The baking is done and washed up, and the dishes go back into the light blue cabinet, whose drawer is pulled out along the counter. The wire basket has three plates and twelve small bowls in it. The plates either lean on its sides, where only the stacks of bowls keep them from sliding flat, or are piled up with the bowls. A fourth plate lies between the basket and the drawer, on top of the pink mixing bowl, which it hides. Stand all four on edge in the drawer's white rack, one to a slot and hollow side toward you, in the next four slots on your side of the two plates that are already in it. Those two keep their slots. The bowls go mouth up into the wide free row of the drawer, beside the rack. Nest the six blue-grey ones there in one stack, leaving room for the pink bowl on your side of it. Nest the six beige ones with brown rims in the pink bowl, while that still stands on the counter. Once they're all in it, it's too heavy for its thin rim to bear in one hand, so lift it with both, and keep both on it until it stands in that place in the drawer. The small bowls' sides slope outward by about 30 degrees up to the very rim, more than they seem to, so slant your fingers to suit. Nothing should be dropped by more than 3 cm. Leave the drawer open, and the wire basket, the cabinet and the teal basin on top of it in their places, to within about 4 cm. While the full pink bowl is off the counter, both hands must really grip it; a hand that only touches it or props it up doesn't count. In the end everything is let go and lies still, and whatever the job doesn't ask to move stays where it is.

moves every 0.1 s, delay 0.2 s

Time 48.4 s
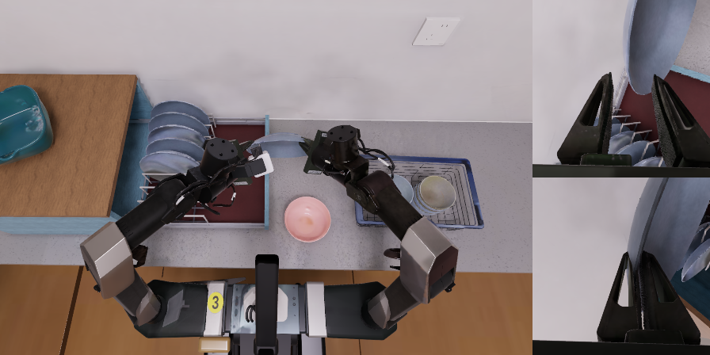C568 R525673350455554571473568432002 L496666339548552570531565431029

R496498501
R496498501
R496497501
R497498501
R498499500
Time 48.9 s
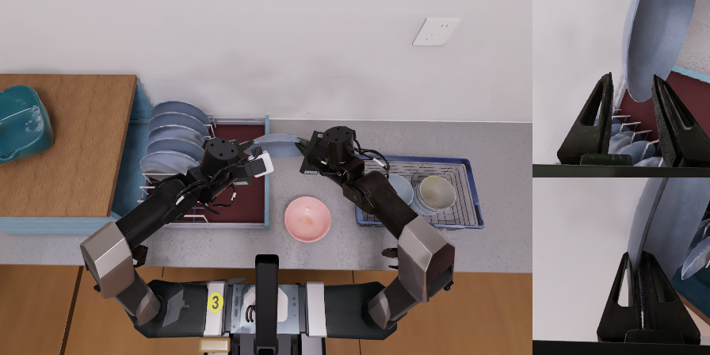C568 R523674350454553571472568432002 L496666339549552570531565431029

hold
hold
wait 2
L500503507
L500506513499500500500
L498509518498499501500
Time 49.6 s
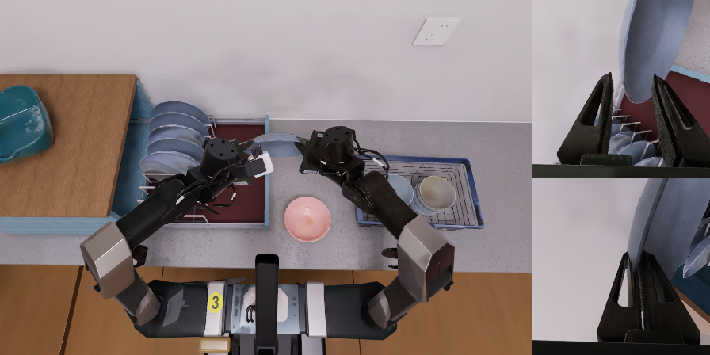C568 R523673350454553571472568432002 L496666340549552570531565431029

L499511518497499502500
L503511517
L506512517
L507513515
L507512514
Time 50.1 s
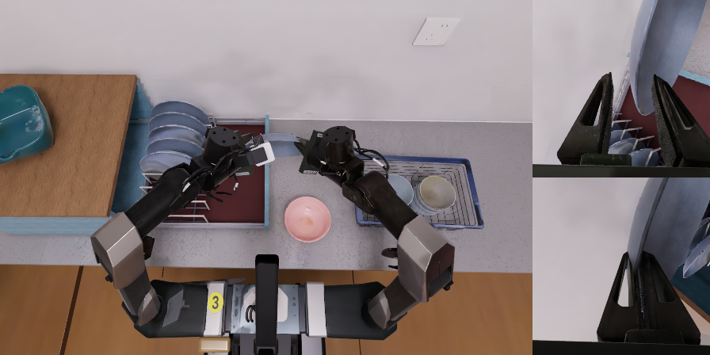C568 R523673350454553571472568432002 L497668347549553569532563429029

L505507509500500500489
L502504506500500500489
L500502503500500500475
L499500501500499501481
L498500501501499501494
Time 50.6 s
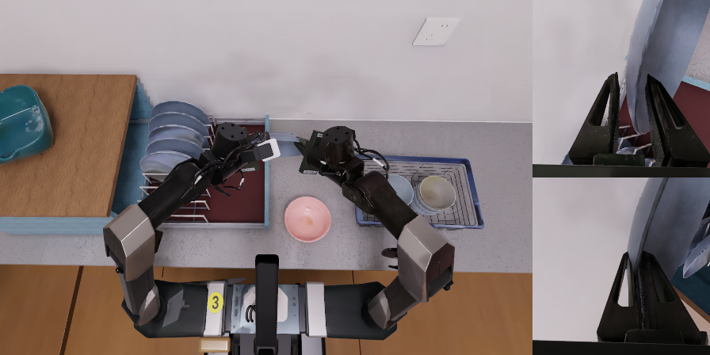C568 R523673350454553571472568432002 L500672350549554569531563429012

R501502499
R501502499
R501502499
R500502499
hold
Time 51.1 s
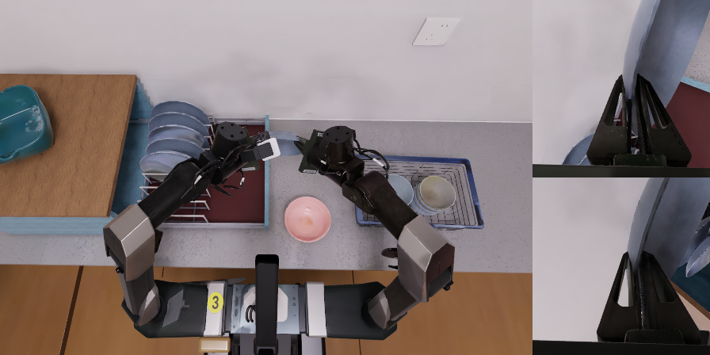C568 R523673350454552572471568432002 L500672351549553569532563429003

hold
hold
hold
R500501500499500500528
R500500500499500500528
R501501501499501500519
